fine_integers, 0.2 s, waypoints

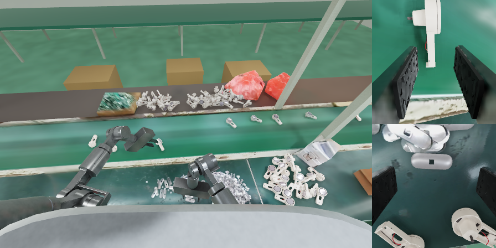R 329 -27 64, 0 0 -100, -18 -98 0, 70. L 656 204 86, 38 -47 -80, 32 -74 59, 31. Base. Camera 60 1 942, 66 0 -75, -1 -100 0
32908,-2667,6444,-31246,2888,61,6973,65612,20411,8621,24663,5782,3738,3077,0,0,0

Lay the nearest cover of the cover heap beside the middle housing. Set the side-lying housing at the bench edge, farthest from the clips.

33108,-2668,5844,-31211,2944,84,6841,65812,20410,8221,24658,5631,3744,3018,1,-6,-7
